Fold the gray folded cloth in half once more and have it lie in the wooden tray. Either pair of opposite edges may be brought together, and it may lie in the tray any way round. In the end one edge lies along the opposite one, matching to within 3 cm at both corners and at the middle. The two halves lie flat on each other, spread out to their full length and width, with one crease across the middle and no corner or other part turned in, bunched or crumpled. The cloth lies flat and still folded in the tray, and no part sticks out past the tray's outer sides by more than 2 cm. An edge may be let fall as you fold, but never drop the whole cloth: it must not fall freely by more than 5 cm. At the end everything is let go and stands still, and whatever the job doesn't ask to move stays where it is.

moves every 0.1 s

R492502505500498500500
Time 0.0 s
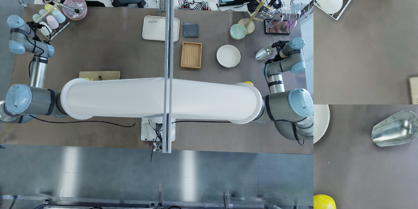C579 R702861399506600498597495524087 L299839416497600498599503489088

R485503510500495500500
R467507521501490500494
R452510532501485500494
R435514543502479499489
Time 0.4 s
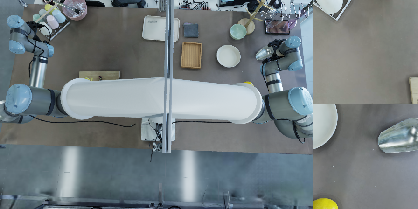C579 R696862404506600499595495530086 L299839416497600498599503489088

R421518552502475499489
R412520557502472499487
R407522561502471499489
R404522562502470500486
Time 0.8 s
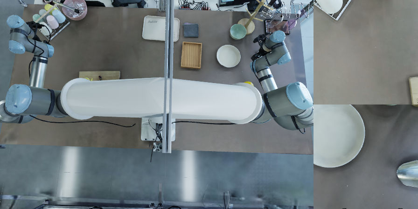C579 R677867418507600502586493550075 L299839416497600498599503489088

R402522563502469500488
R402522563502469500486
R401522563502469499489
R401522563503469499487
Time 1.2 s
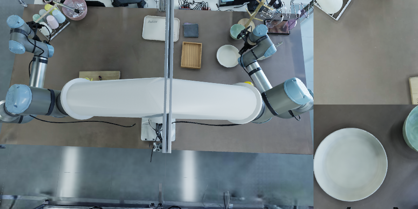C579 R657871432506600505573492568064 L299839416497600498599503489088

R401522563503469499489
R401522563503469499487
R401522563502469500489
R400522563502469500486
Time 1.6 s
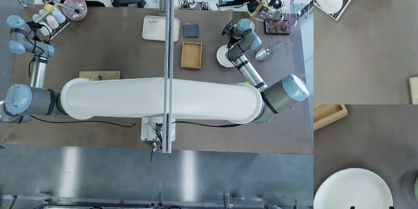C579 R632877450505599509550490586052 L299839416497600498599503489088

R400522563502469500489
R401522563502469499486
R401522563502469499489
R408520558502472499488
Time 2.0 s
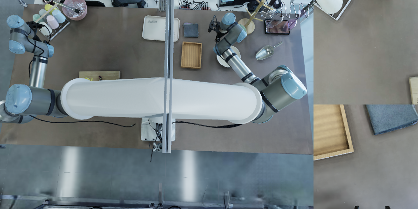C579 R609883466503599512527488596041 L299839416497600498599503489088

R414519554502474499491
R431515543502479500492
R445512534501483500495
R463507522501489500500
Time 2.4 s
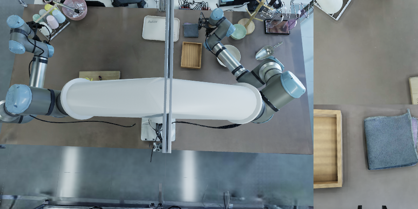C579 R593886477502599513510487599033 L299839416497600498599503489088

R477504513501493500500
R487502507500496500500
R493501503
R496501501
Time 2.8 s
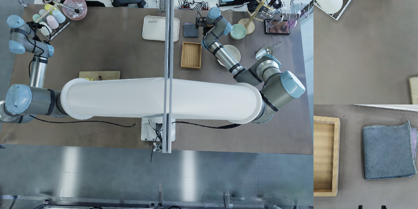C579 R588887480501599514504486599032 L299839416497600498599503489088

R497501500
R498501500
hold
hold
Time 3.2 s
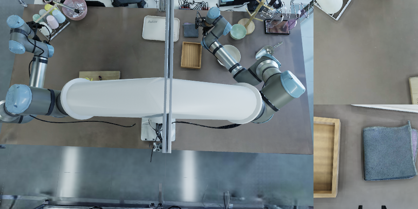C579 R588887480501599514504486599032 L299839416497600498599503489088

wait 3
R493503500501500500500
R485507500
R469515500503499500500
R455522500505499500500
R445528500506498500494
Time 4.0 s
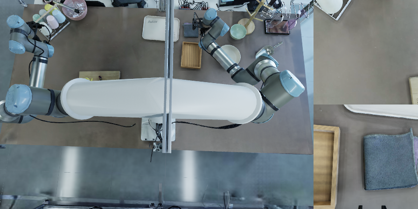C579 R583890480501599515503485599032 L299839416497600498599503489088

R439531500506498500494
R447532500505499500494
R457532500504499500490
R472531500
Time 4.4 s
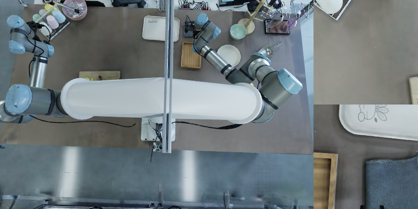C579 R568898481500598520502480598026 L299839416497600498599503489088

R483531500
R491526500
R496522500
R498515501
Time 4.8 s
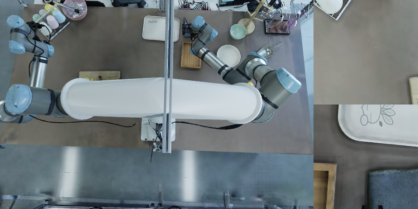C579 R565905481500598521501479598022 L299839416497600498599503489088

R500509501
R500505501
R500502500
hold
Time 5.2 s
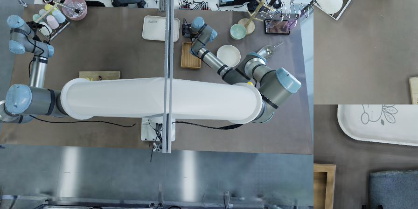C579 R565906481500598521501479598022 L299839416497600498599503489088

hold
hold
R500500500500500500478
R500500500500500500478
R500499500500500500478
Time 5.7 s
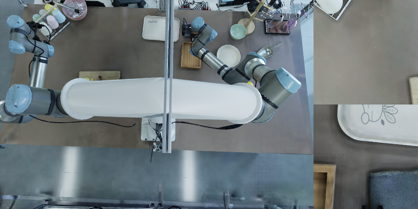C579 R565906481500598521501479598017 L299839416497600498599503489088

hold
R500499500500500500487
R500499500500500500490
R501500500500500500490
R501500500500500500490
hold
R501492500
R501484499
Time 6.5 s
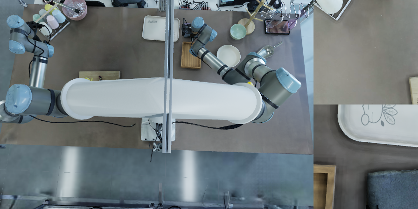C579 R565906481500598521501479598009 L299839416497600498599503489088

R504478491499502500490
R507474484498503500491
R510478474497506500491
R512482466497507500490
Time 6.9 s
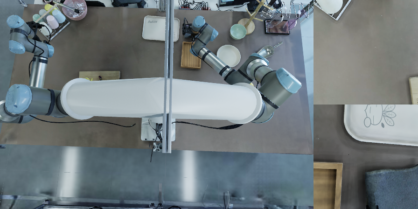C579 R566900477501598520503480598009 L299839416497600498599503489088

R511487462497507500490
R508492461498505500491
R504497461498503500491
R501500462
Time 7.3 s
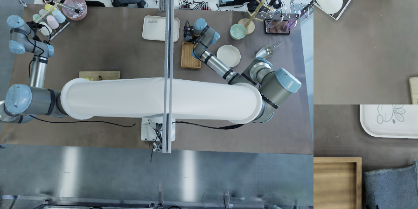C579 R568898469501598518508482598009 L299839416497600498599503489088

R500502464
R499504464501501500491
R498506465
R498508465
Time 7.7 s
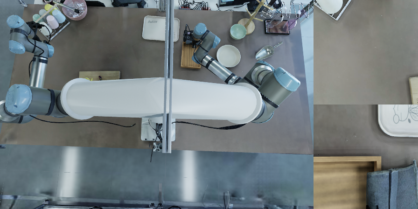C579 R567899460502598518509482598009 L299839416497600498599503489088

R498509466502500500491
R498510466503500500491
R498509466
R498509466
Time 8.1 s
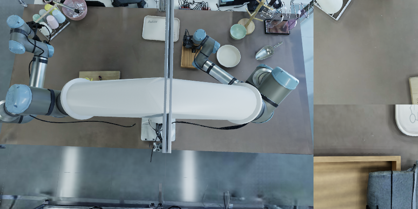C579 R567900453502598519509481598009 L299839416497600498599503489088

R498507465502500500491
R497506465
R497505465502500499491
R498504465
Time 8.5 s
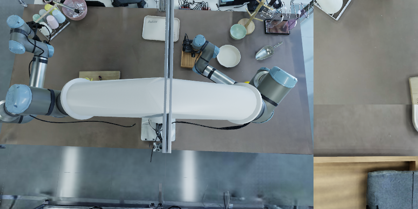C579 R566902444502598521509479597009 L299839416497600498599503489088

R498504465
R498503465502500500491
R498503464
R498502464
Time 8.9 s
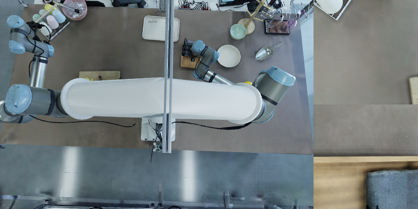C579 R565903435502597522509477597009 L299839416497600498599503489088

R498502466502500500491
R498502468
R498502477
R499501484
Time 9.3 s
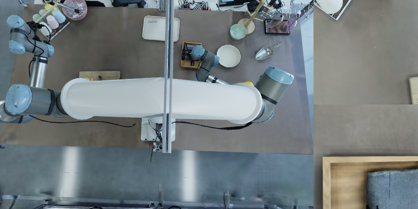C579 R565903428502597524509476597009 L299839416497600498599503489088

R499501491
R499500495
R500500498
hold
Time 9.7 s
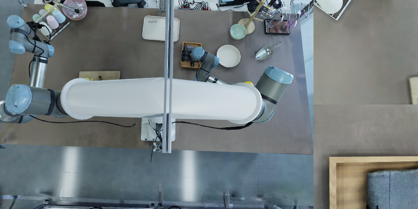C579 R564903426502597524509476597009 L299839416497600498599503489088

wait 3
R499497501491500500491
R499493503482500501491
R499489505472500502491
R499485508466500502491
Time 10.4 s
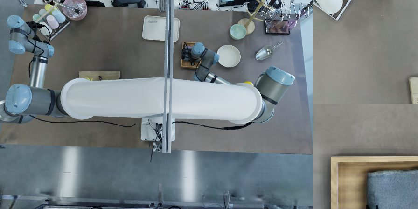C579 R564903426502599512509488599009 L299839416497600498599503489088

R499481510463500503491
R499478512462501503491
R499475515466501503491
R499473517469501503491
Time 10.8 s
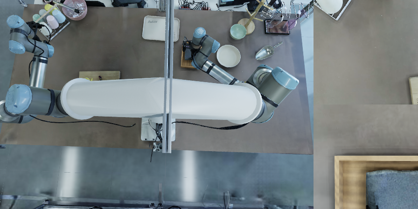C579 R565899429500598481508519598009 L299839416497600498599503489088

R499473520475501502491
R499474522479501502491
R499476524483501502491
R500479526485500502491
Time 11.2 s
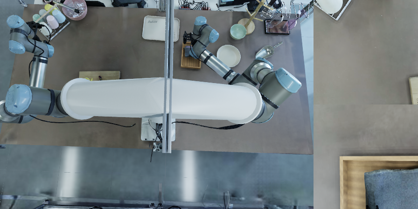C579 R565893433498593463508537592009 L299839416497600498599503489088

R500483528488500501491
R501486530490500501491
R501490531493500501491
R501494532495500501491
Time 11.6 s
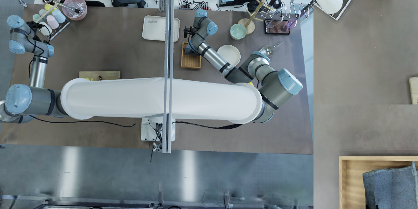C579 R565890439497589455508545589009 L299839416497600498599503489088

R501498533
R501501534
R501504535500500500491
R501507535502500500491
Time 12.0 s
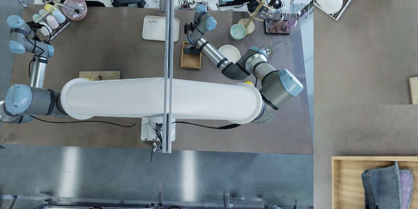C579 R566890447496588453508547588009 L299839416497600498599503489088

R501510534
R502513533503500500491
R502514530503500500491
R502515527503501500491
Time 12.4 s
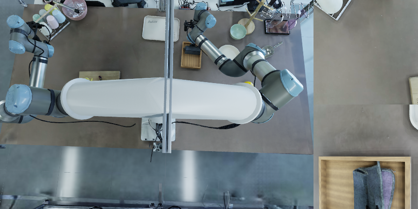C579 R567893455497589455508545589009 L299839416497600498599503489088

R501511520
R501507513
R500503508
R500500505
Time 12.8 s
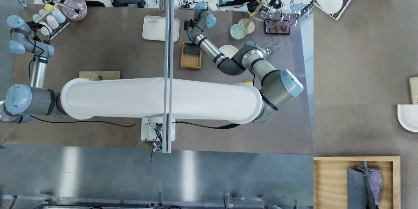C579 R567896458496590456508544589009 L299839416497600498599503489088

R500499504
R500499503
R500498502
R500499502
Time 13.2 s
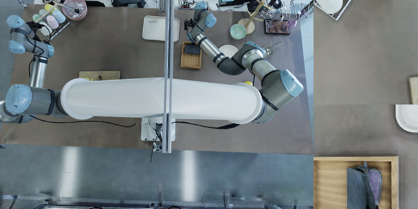C579 R567896459496590456509544589009 L299839416497600498599503489088

hold
hold
hold
hold
hold
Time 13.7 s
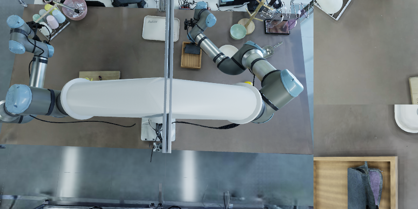C579 R567896459496590456509544589009 L299839416497600498599503489088

R500499501500499500514
R500499503
R500498505500500500516
R500497506500500500516
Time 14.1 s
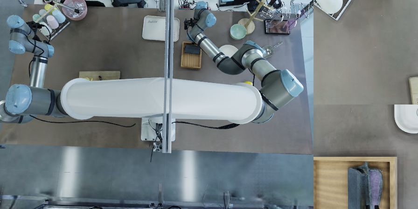C579 R567895460496590456508544590017 L299839416497600498599503489088

R501489506500500500517
R500482505500500500505
R505471502504500500508
R508461499508500500507
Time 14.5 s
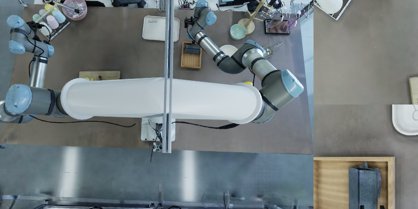C579 R567891461496590457508543590028 L299839416497600498599503489088

R523454490520500499505
R537449482531500498500
R538453480533500498500
R536457479533500498500
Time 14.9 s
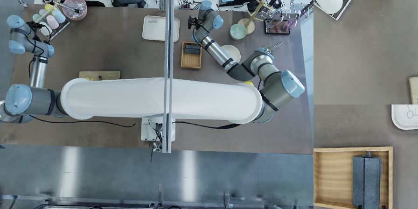C579 R574881458499597476508524597032 L299839416497600498599503489088

R526469484524501499500
R517480489515501500500
R509489492508501500500
R504496495504500500500
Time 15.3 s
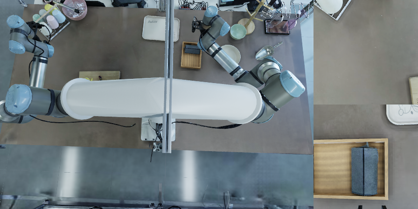C579 R579875455500600492509508599032 L299839416497600498599503489088

R502499497
R501500497
R500501498
hold
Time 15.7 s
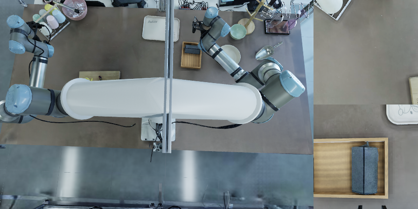C579 R579874455500600494509506599032 L299839416497600498599503489088

hold
hold
hold
hold
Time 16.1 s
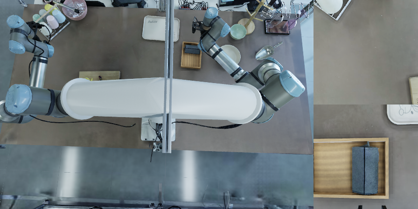C579 R579874455500600494509506599032 L299839416497600498599503489088

hold
hold
hold
hold
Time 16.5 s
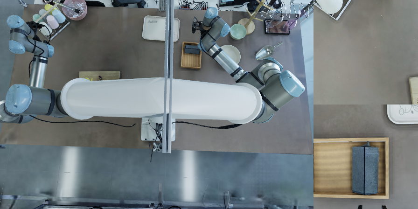C579 R579875455500600493509507599032 L299839416497600498599503489088

hold
hold
hold
hold
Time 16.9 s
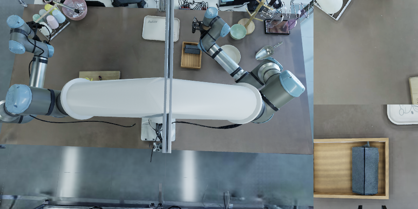C579 R579875455500600493509507599032 L299839416497600498599503489088

done
